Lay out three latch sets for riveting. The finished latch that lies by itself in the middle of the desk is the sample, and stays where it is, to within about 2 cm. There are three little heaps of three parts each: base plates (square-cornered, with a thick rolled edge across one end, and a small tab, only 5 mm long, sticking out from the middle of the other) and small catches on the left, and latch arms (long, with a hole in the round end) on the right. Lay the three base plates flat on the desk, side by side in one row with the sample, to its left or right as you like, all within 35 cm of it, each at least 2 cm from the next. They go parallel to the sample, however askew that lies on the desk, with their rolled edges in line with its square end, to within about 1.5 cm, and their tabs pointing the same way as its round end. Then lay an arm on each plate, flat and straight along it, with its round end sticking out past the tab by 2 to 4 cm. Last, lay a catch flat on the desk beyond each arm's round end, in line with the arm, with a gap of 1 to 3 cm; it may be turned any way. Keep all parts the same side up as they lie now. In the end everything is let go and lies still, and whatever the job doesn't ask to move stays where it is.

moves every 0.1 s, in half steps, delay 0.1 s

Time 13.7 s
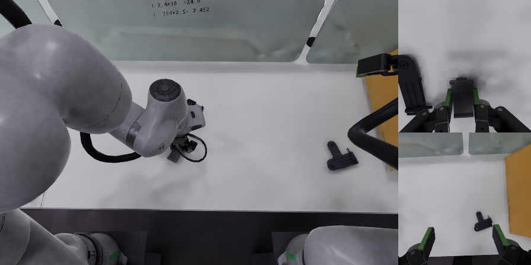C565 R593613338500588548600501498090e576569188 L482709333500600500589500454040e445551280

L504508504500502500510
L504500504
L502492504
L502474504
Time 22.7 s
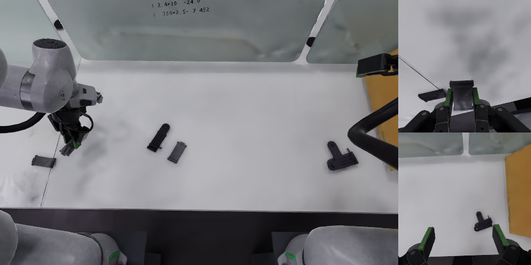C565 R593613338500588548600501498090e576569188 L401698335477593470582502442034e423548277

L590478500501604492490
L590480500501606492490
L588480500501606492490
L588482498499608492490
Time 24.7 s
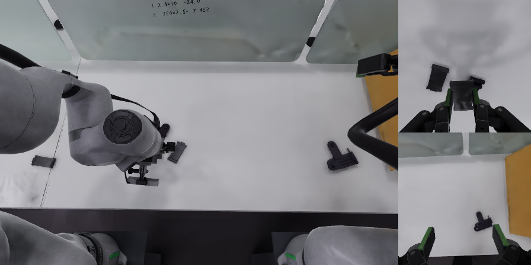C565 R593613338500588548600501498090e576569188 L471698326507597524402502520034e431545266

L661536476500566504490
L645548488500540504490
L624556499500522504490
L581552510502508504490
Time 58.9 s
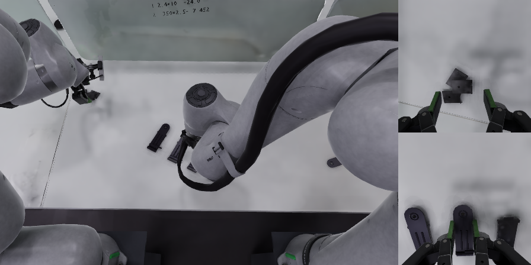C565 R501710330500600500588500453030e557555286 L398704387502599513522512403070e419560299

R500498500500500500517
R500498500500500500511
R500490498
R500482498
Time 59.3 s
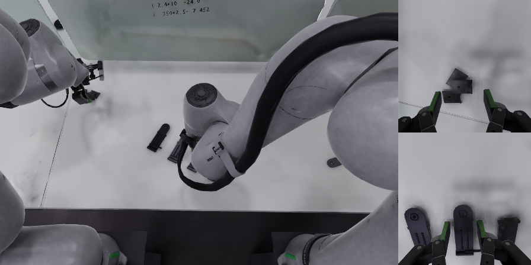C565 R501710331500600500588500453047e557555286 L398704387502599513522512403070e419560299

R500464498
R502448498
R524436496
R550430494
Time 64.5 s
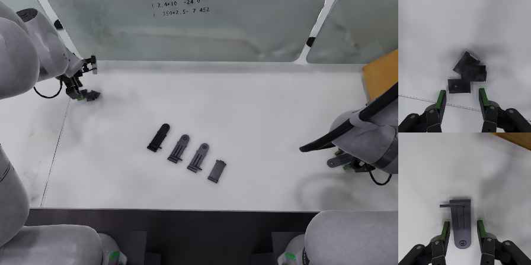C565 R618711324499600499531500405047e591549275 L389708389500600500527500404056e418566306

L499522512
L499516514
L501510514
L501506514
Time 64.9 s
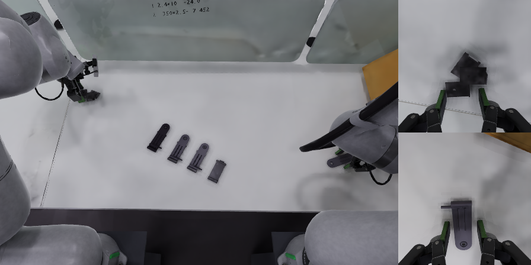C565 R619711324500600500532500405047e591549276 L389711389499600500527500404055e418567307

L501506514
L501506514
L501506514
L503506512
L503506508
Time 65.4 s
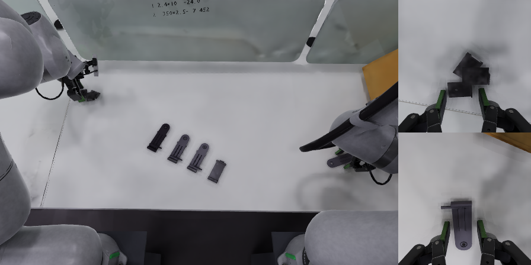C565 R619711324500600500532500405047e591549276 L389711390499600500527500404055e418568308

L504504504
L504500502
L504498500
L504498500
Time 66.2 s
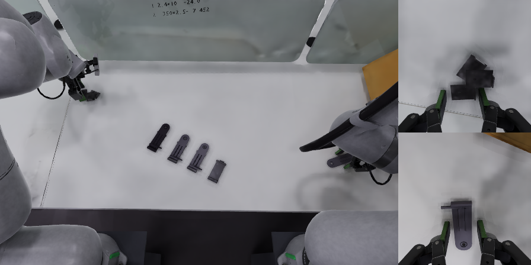C565 R619711324500600500532500405047e591549276 L389712391500600500527500404055e418569308

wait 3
R500502500500500500460 L500498498498502498460
R500502500500500500460 L500498498498502498460
R500502500500500500460 L500498498498502498460
R500502500500500500465 L500498498500502500460
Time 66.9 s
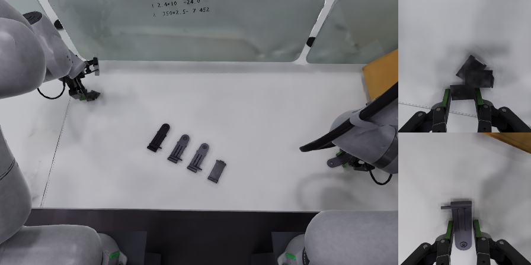C565 R619711324500600500532500405029e591549276 L389711391500600500527500404037e418569308

R498502500500500500470 L500498498500500500463
R498502500500500500470 L500498498500500500463
R498502500500500500470 L500498498500500500463
hold
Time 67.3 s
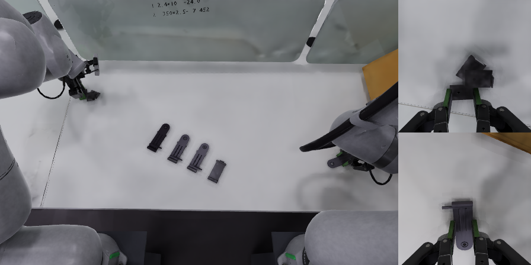C565 R619711324500600500531500405029e590548275 L389711391500600500527500404037e418569308

R498492500
R498482500
R498464500
R498444500
R470428500
R442418500498498500490
R400424503500472500490
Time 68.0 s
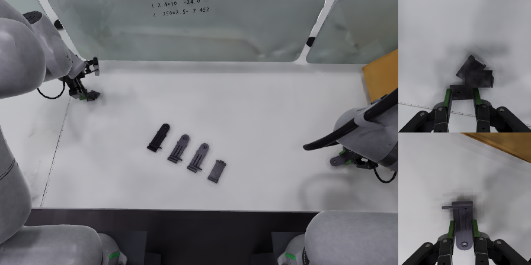C565 R618705325500600500533500405029e588546270 L389711391500600500527500404037e418569308

R370434501500448500490
R368450499500426500490
R379462497500410498490
R403472495498402498490
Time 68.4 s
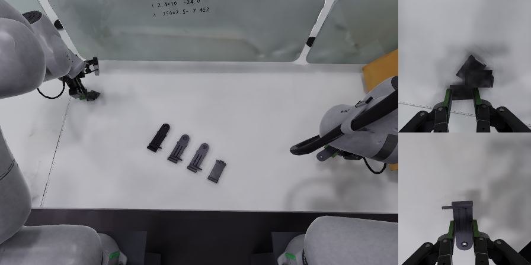C565 R601699329499600500561501421029e582544261 L389711391500600500527500404037e418569308

R419478494498400498490
R429480495498398498490
R434482497498398498490
R433484495498396498490
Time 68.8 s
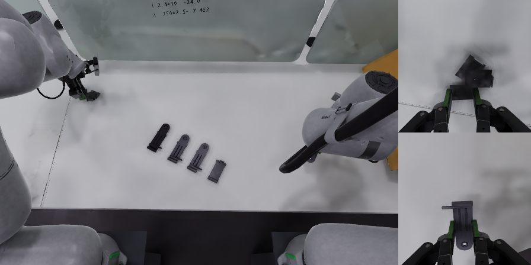C565 R589697330500600500592500461029e579543258 L389711391500600500527500404037e418569308

R433484495498396500490
R435484495498396500490
R438484496500398500490
R438484496500398500490
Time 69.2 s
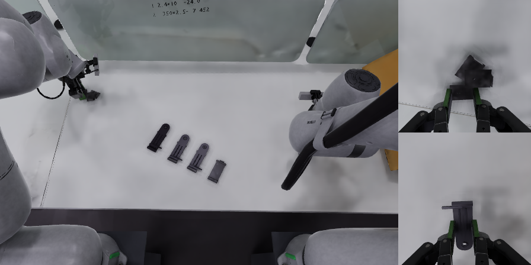C565 R579697331500600500599500514029e578543258 L389711391500600500527500404037e418568308

R435484495500398498490
R435486495500398498490
R435486495500396498490
R437486492500396498490
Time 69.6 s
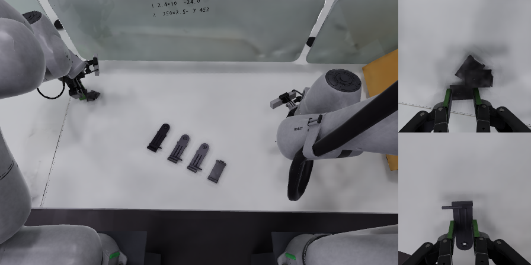C565 R569697331500600500579500561029e577543258 L389711391500600500527500404037e418568308

R437488492500396498490
R437488492500398500490
R437490490500398500490
R437490488500398498490
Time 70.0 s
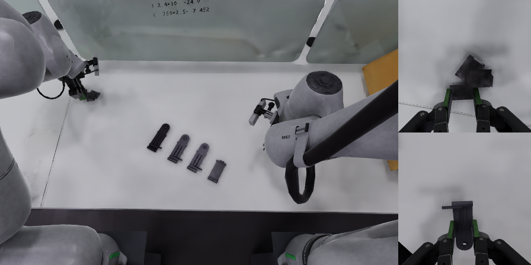C565 R559697329499600500537500593029e577543258 L389711391500600500527500404037e418568308

R437492488500398498490
R437494486500396498490
R437496486500396498490
R437500484500396498490
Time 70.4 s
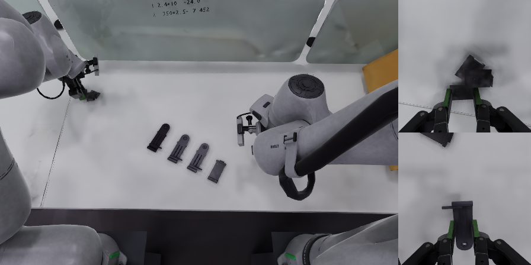C565 R550697327499600501485499599029e575543258 L389711391500600500527500404037e418568308

R437502484500396498490
R429506483500396498490
R422508481500398498490
R398516477500404500490
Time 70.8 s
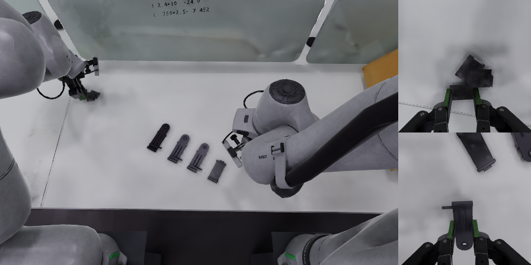C565 R540698323500600500436500577029e573544259 L389711391500600500527500404037e418568308

R378524475500410500490
R376538477500438500490
R380548480500462500490
R415552490500482500490
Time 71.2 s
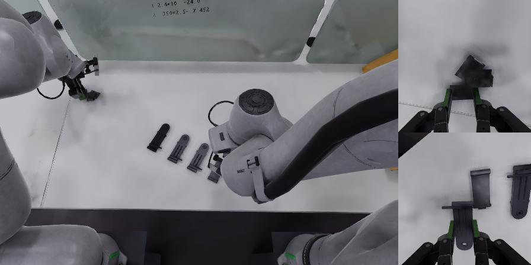C565 R523701319499600500413500549029e566545264 L389711391500600500527500404037e418568308

R444552498500492498490
R468536504
R480520505
R484506503
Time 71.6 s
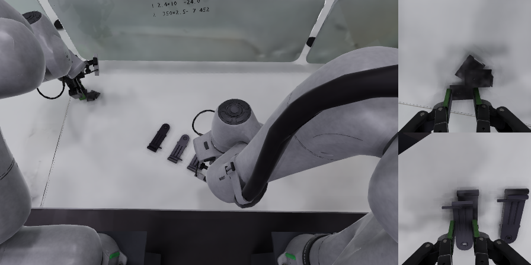C565 R518708318500600499411501545029e558548270 L389711391500600500527500404037e418568308

R486498501
R488494501
R490494499
R494496498
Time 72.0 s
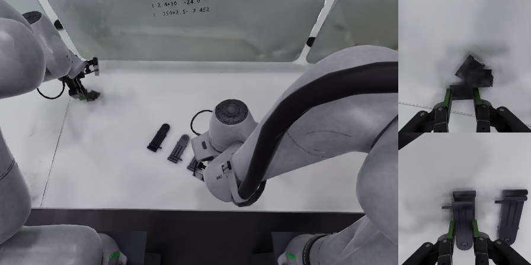C565 R516708318500600499411500546029e557549271 L389711391500600500527500404037e418568308

R498496498
hold
hold
hold
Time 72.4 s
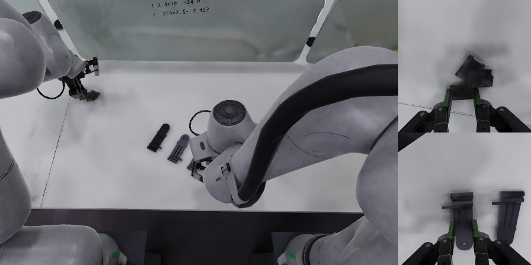C565 R516708318500600500411501546029e557549271 L389711391500600500527500404037e418568308

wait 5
R504500500
R504500500
R504500498
R504500498
R504500498
R502508496
R502514496
R500512496 L500490500
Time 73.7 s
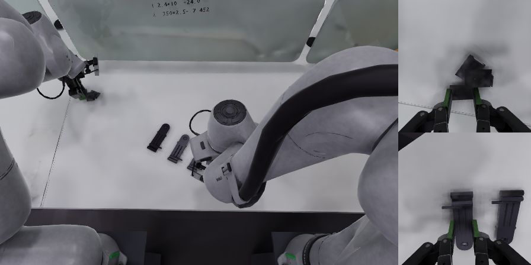C565 R516708318500600500411500546029e557549271 L389711391500600500527500404037e418568308

R498512498 L500482500
R496510500500500502517 L500462500
R496510500500500502517 L500446498
R496510500500500502517 L525436486
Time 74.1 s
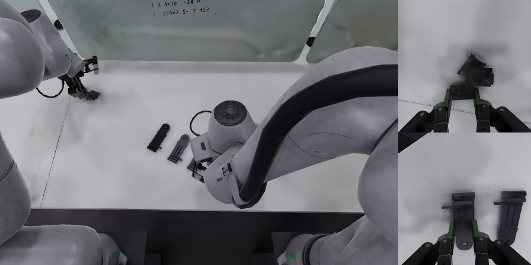C565 R516708318500600500411501546035e557549271 L389708393499600502526502403037e418567306

R496508500500500502511 L552432470
R496500500 L599440451494490498490
R498492500 L638448436494482498490
R498474500 L665462426494468498490
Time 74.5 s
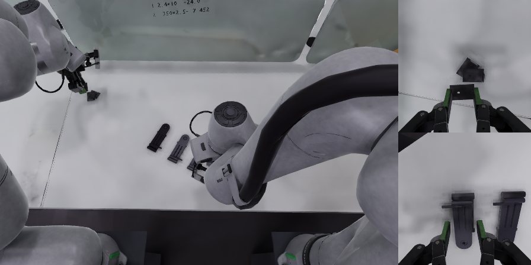C565 R516709318500600500411500546046e557549271 L398700390499600502528502404037e422561300

R498456502 L675470419496458498490
R508432503 L673478419498450500490
R520416505 L669484422500444500490
R553396516498504498513 L665490424500440500490
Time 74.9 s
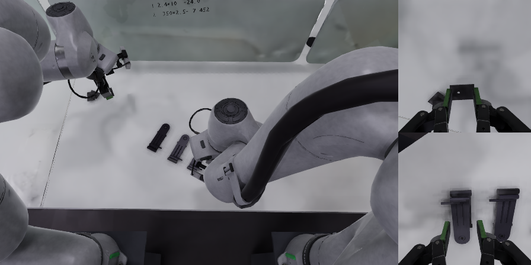C565 R516703319500600500412499547046e562547267 L426697380500600500547500412037e430555292

R584384524498508498513 L663494428500438500490
R617376536500518500522 L661498430500438500490
R637374542500526500512 L662502432500438502490
R647378542500530500522 L662508434502440502490
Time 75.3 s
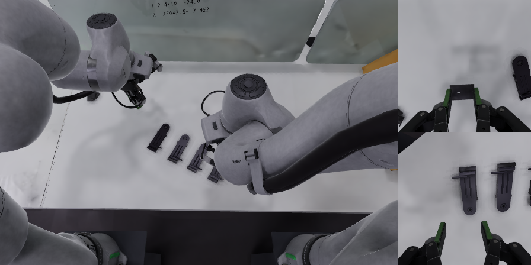C565 R528688326500600500416500555067e574544255 L451698369500600499571499429037e437553286

R649382541500534500514 L662512436502442502490
R649390541500534500520 L658520441502452500490
R649394543500536500513 L654528443502462500490
R648398548500530500509 L633542454500474500490
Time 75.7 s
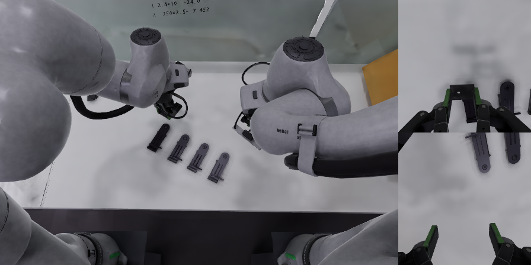C565 R551673334500600500429500570087e585544241 L477699359500600500585499448037e444553284

R646402552500526500500 L614554464500482502490
R632412549498516500500 L577558482500488502490
R617424544496508498500 L550558498500490502490
R589442534 L527542510500492502490
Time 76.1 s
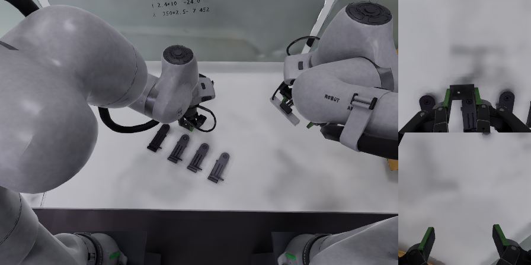C565 R571661341499600502438498579090e589545233 L490706352500600499588500452037e450555285

R566456525 L515526515500494500490
R539472515 L513514515502494500490
R523482506496496498500 L513506513502494500490
R514490503496496498500 L511506511500494500490
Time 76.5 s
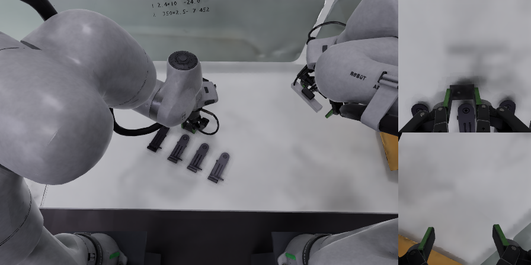C565 R578656344499600502439498579090e590545233 L491709353500600500588500452037e452557287

R512492501496496498500 L511506509500494500490
R512492501496496498500 L509506507
R512492501496496498500 L508506503
R510492503 L504504502
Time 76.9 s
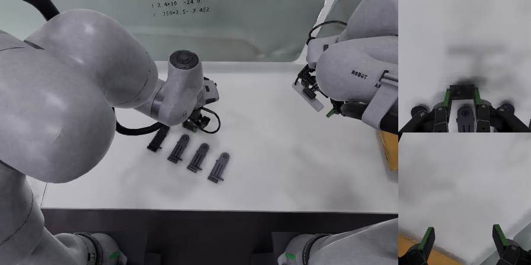C565 R578656344499600501438499578090e590545233 L492709354500600500589500454037e453558288

R506494504
R502498502
hold
hold
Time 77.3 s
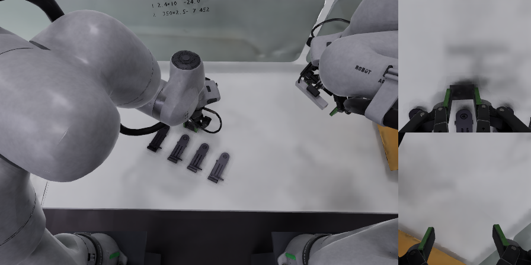C565 R580655344500600500437500578090e590545233 L493710354500600500589500455037e453559288

hold
hold
hold
hold
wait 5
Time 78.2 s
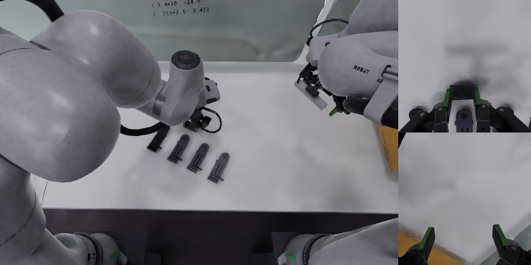C565 R579655344500600500437500578090e590545233 L493710354500600500589500455037e453559288

L500504498
L500510498
L500510498
L500510498
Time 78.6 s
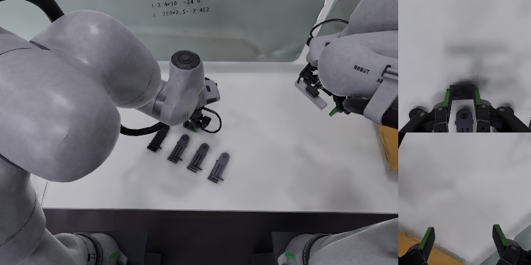C565 R579656344500600500437500578090e590545233 L492710354500600500589500454037e454559288

L500510498500500500517
L500508498500500500517
L502506498500500500517
L502504500502500500511
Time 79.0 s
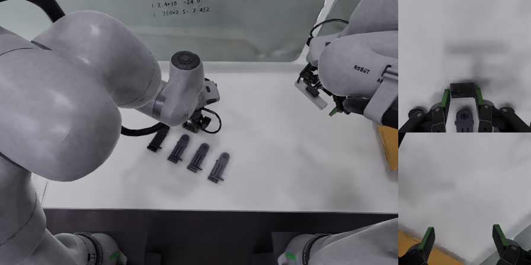C565 R579656344500600500437500578090e590545234 L492711354500600499589500454053e454559288

L502494502
L502484502
L502466502
L502448504
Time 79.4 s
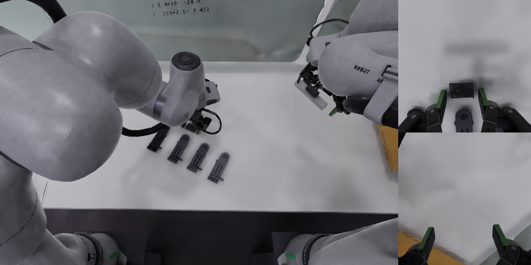C565 R579655344500600500437500578090e590545233 L493710354500600499589500454054e453558288

L484436507
L465428509
L423430520500504502500
L390436528498510502500
